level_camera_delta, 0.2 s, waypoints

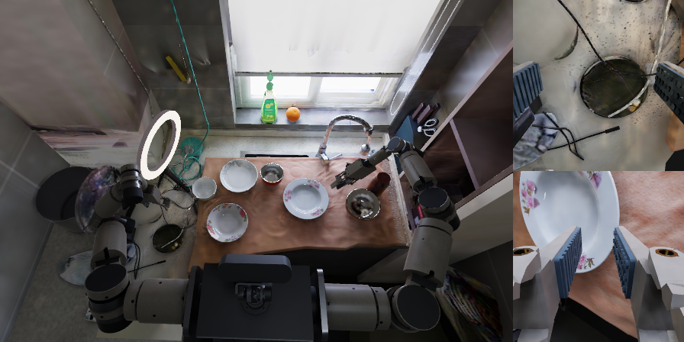R 325 1123 573, -49 87 -7, 86 50 12, 24. L -431 1111 474, -3 100 2, 99 3 -15, 76. Camera 1238, -2 87 50, 100 2 0

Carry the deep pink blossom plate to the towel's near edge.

R500500500500500500500 L515474486504515510500
